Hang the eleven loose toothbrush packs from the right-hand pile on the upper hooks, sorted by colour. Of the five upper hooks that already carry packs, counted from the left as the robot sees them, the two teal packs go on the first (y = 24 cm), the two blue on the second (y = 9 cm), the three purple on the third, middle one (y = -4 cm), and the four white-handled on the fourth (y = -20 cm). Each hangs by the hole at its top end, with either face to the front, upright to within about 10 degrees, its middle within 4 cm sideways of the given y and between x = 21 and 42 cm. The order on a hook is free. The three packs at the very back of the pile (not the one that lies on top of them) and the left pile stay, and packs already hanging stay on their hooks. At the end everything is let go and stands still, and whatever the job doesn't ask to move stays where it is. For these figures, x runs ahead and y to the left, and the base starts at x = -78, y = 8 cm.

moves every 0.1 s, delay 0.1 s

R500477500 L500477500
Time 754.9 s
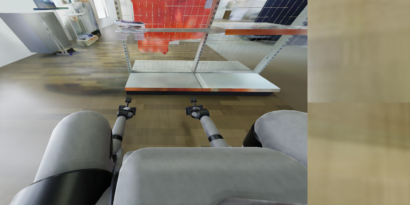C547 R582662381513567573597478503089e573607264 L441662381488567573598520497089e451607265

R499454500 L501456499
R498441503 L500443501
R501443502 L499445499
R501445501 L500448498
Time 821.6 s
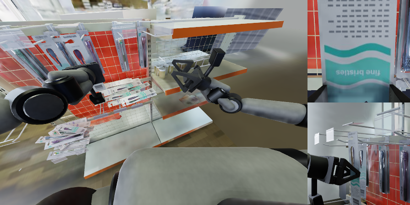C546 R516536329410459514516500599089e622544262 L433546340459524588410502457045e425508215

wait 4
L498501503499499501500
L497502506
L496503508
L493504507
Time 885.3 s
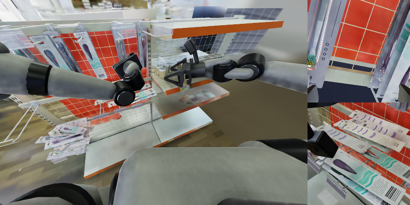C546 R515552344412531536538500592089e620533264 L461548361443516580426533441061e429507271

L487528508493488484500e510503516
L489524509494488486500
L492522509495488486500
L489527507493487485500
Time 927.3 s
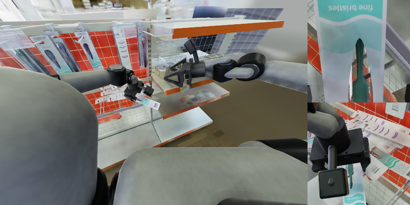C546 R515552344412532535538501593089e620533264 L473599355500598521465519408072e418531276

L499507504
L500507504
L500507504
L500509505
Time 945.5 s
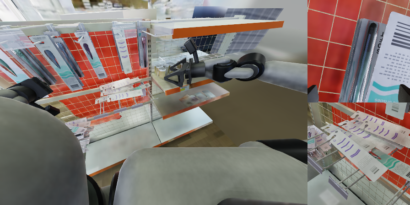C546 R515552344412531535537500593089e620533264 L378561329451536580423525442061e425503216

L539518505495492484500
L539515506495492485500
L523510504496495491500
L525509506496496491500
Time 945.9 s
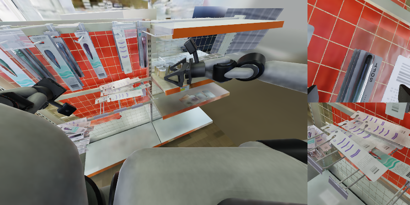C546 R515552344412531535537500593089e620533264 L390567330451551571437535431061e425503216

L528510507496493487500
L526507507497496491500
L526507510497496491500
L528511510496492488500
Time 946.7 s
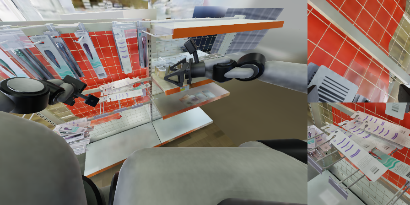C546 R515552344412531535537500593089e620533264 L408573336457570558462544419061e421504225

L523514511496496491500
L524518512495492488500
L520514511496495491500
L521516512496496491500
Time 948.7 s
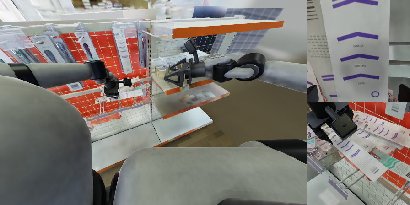C546 R515552344412531535537500593089e620533264 L441596360494595531522532408061e418518268

L507506503499498497500
L508506503499498497500
L508506503499499497500
L504504502
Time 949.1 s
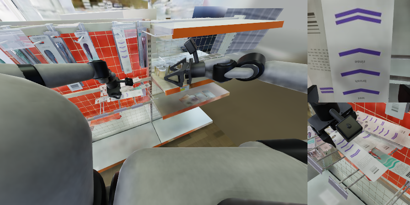C546 R515552344412531535537500593089e620533264 L444598361497595530526530408061e418520270

L501502500
L501501500
L502501500
L502501500
L502502500
L502501500
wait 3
L501506501499499499500
L501510502498498499500
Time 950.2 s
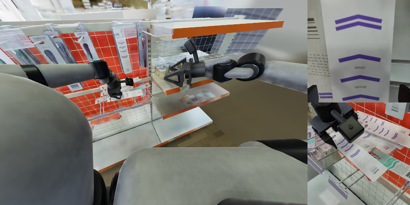C546 R515552344412531535537500593089e620533264 L444599362498596529527529408061e418521271

L500511501498498499500
L499509501
L498507502
L498508502
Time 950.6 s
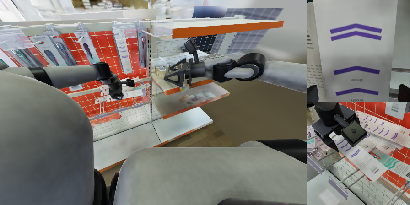C546 R515552344412531535537500593089e620533264 L445602362499596527528527408061e419523273

L499507502
L499506502
L499506503
L498504502
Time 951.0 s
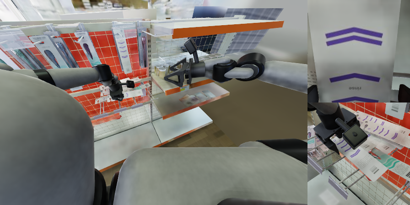C546 R515552344412531535537500593089e620533264 L445605363499596527529526408061e419524273

L498502501
L498500502
L498500502
L498500501
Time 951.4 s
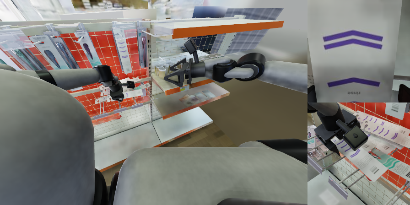C546 R515552344412531535537500593089e620533264 L445605363499596527529526408061e419525274

hold
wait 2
L500501500500500500495
L500501500500500500495
L500501500500500500490
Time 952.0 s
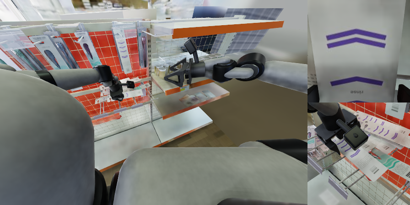C546 R515552344412531535537500593089e620533264 L444605363498596527529527408058e419525274

L500500500500500500493
hold
hold
hold
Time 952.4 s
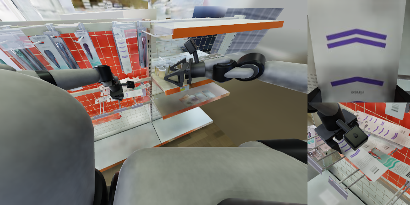C546 R515552344412531535537500593089e620533264 L444605363498596527529527408050e419525274

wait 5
R500498496501499504500 L500493499500500500495
R500495493503498508500 L500484499500500500495
R500494491503497511500 L502476498501502505493
R499496489503496510500 L503472497503505509495
R499495490503496510500 L507476495504508513500
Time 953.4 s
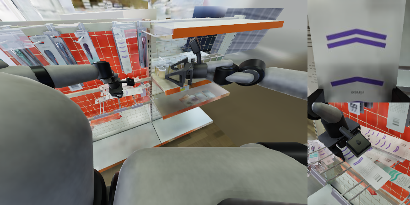C546 R515549342409520535536501593089e621537262 L445599364495595530525530408046e419522273

R499495489503495510500 L506481494504508515500
R499496489503495510500 L507482495504508516500
R500496489502496510500 L510482497504508516506
R499496489502496509500 L512482497504509516500
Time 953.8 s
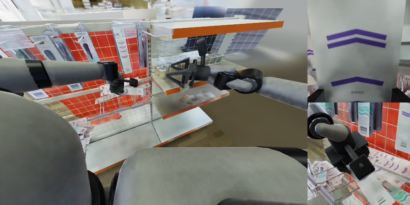C546 R516546339405505531531502595089e622542259 L447591362479591537507539408046e421516272

R499495489503496509500 L511482497505509516500
R499495489503496510500 L510482498505508515500
R499497489503496510500 L510482498505508515500
R499497489503495510500 L511481498505509516500
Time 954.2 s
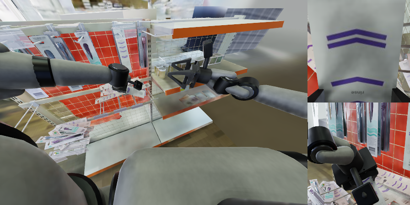C546 R516542336404490527527502596089e622545257 L451585360464581546486544411046e425512273

R498496488503495509500 L512481497505509516500
R498496488503496509500e501498503 L511479498505509515500
R498496488503495510500e501496505 L511480498505508515500
R497490486505495509500 L510480499505508516500
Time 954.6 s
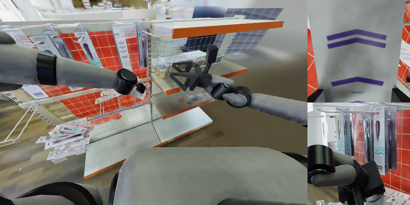C546 R517542333406476523523504597089e622547257 L455578359454569556465543417046e430506273

R498488488506496509500 L511480499505509516500
R498494489503495509500 L510479499506509516500
R498496489503495510500 L510479498506508516500
R499499493501497506500e499493509 L512481497505508516500
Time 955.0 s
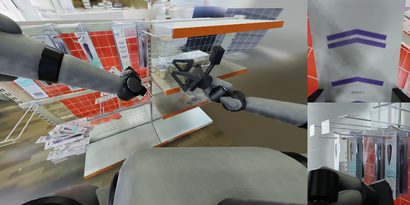C546 R516537329409462516518499598089e622546259 L458571359447553566445538426046e437499273

R499502497e500492506 L512481498505509516500
R497496495 L511481498505509515500
R497494494503498500500 L510481498505509515500
R498498495 L511481498506509516500
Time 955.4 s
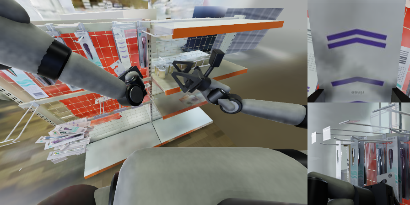C546 R517538330410459516517502599089e622545261 L462564358447537576428528436046e445493273

R498498495 L511482498506508516500
R498498496 L512482498505508516500e514492497
R498499497 L511481498505509516500e510493494
L508481497505508516500
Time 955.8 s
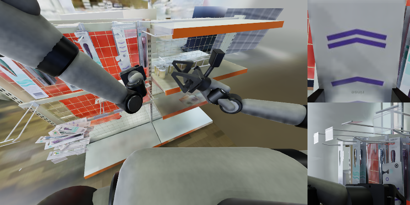C546 R516537329410459515516501599089e622545261 L468556358451519585416515448046e451489272

L507479497504507516500
L508474498503506511500
L500474498502502505500e481498476
L497479500e479502482
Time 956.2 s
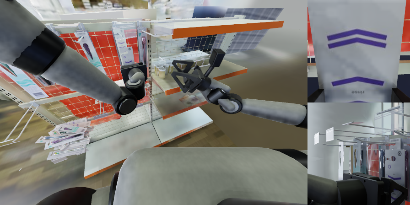C546 R516537328410459515516501599089e622545261 L471548357458506590409499458046e451486267

L497484499
L495490498
L498487499e485504488
L500488500e483507491
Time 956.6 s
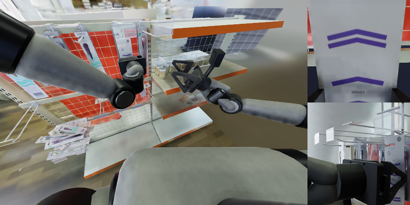C546 R516537328410459515516501599089e622545261 L471541357458505590409499458046e446486261

L496494499
L495498498
L498495499
L499493499e489506495
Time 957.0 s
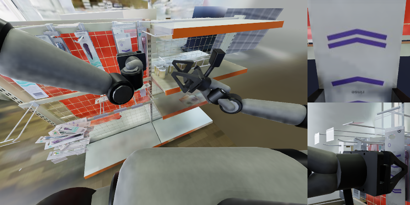C546 R516537328410459515516501599089e622545261 L470538357457504590410499457046e441488257

L499492499e487508495
L497498499
L496503499
L499502499
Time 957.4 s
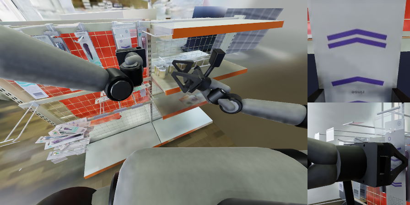C546 R516537328410459515516501599089e622545261 L471535357458504591409500458046e438489256

L499502499
L499502499
hold
hold
hold
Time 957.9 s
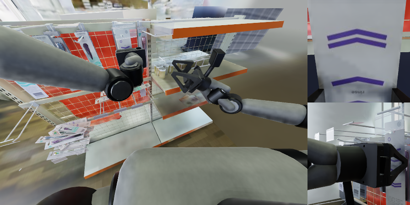C546 R516537328410459515516501599089e622545261 L471535357458504590409500457046e438489256

hold
R500505505498502494500 L498501503
R500509510497504488500 L497501506501499501500
R502509513496506486500 L497500508
R502508514496506486500 L496499510e494507506
R502509514496506486500 L498502511e492509508
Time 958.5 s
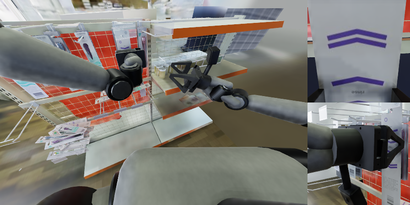C546 R515541331405474519519502598089e623545258 L470535358457504590410499457046e438490257

R502509514497506486500 L495506511
R502508514497506486500 L492508513
R502508515496506486500 L495505516
R503506515496506488500 L493503525
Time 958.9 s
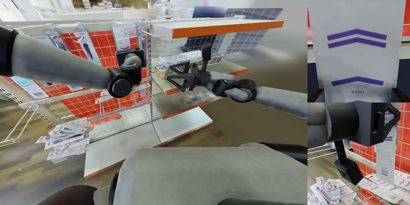C546 R514545335403495525525502597089e623542258 L468537363456504590410499456046e437492261

R503505514497506490500 L489503532
R502506511497504491500 L488502531e497511515
R503506511497504491500 L490504528e497511514
R503505512497505491500e497496505 L491505525
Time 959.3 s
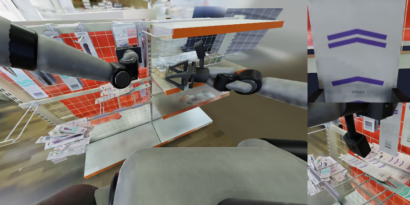C546 R515548338405511530530501595089e622538260 L464537374456503590410500456046e436495267

R502504510497504493500e497497505 L490503522
R503508509495504495500 L496503517
R504511508495504495500 L496502514
R503505508497503495500 L497502512
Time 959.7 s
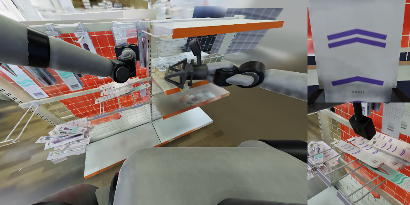C546 R514550340408521532533500594089e621536262 L460538382456503590410499456046e436498271

R503503508498503496500 L498502511
R503503507498503496500e498501503 L499501509
R503503506498503497500e498503502 L499501508
R504505506497503498500 L498501509
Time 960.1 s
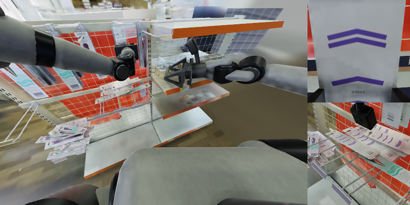C546 R514550342410527534535498594089e620534263 L459538385456503590410499456046e437499273

R504508506496503497500 L498501509
R504504507497503498500 L500501506
R503502505498503499500 L501501503
R503501504 L501501502
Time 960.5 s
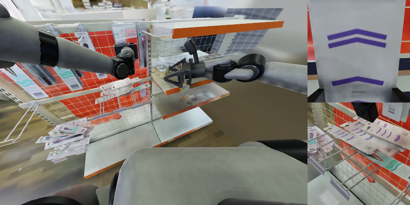C546 R514551343411530535536499593089e620533264 L458538387456503590410499456046e437499274

R503501503 L501500502
R503502503 L501500502
R503502503
R502501503
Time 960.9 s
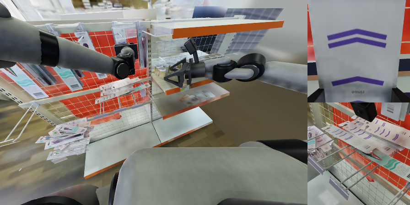C546 R515552343412531535537500593089e620533264 L458538388456503590410499456046e437499274

R502500502
hold
hold
hold
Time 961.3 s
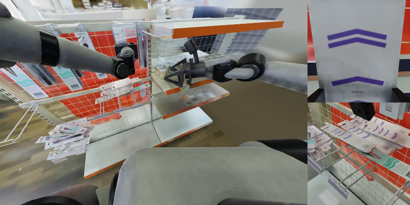C546 R515552344412531536538500593089e620533264 L458538388456503590410499456046e437499274

L500500500500500500517
L500500500500500500517
L500500500500500500511
hold
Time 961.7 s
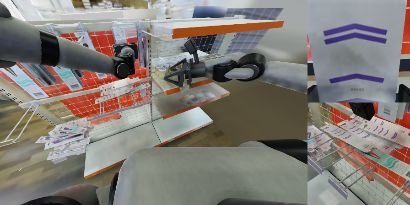C546 R515552344412531536538500593089e620533264 L458538388456503590410500456061e437499274

hold
hold
hold
L505501487500500499500
